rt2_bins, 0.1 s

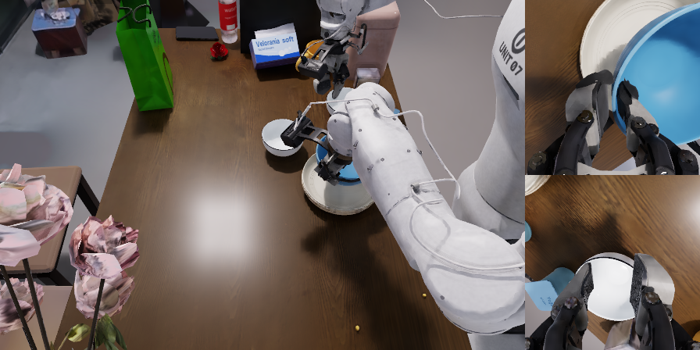R 325 -330 116, 2 35 -94, 72 -66 -23, 36. L 349 -49 120, 7 -26 -96, -64 -75 16, 5. Camera 492 497 819, 1 -61 -79, -100 -2 0

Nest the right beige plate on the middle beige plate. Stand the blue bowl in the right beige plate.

0 126 117 126 122 126 138 181 126 128 121 128 129 128 255
